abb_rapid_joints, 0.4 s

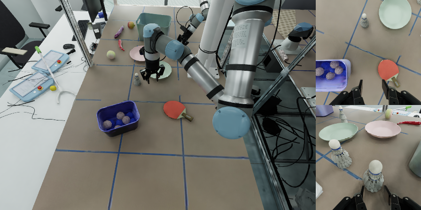R joints -14 -101 112 -41 43 61, 190 -264 36, 56 31 -77, 49 -87 0, 52. L joints -61 -94 -132 -71 -128 28, 407 457 297, 0 0 -100, -93 -38 0, 52. Camera 369 1119 988, 0 -58 -82, -100 -2 1
T_ROB_R: MoveAbsJ [-14.1,-100.6,112.2,-40.6,42.8,61.4], vmax, fine, tool0;
T_ROB_R: g_MoveTo 52.4;
T_ROB_L: MoveAbsJ [-60.6,-94.1,-131.7,-70.9,-128.1,27.8], vmax, fine, tool0;
T_ROB_L: g_MoveTo 52.1;

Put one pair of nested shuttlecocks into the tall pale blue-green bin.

T_ROB_R: MoveAbsJ [-10.2,-96.6,107.8,-38.2,46.3,58.8], vmax, fine, tool0;
T_ROB_R: g_MoveTo 52.9;
T_ROB_L: g_MoveTo 52.3;
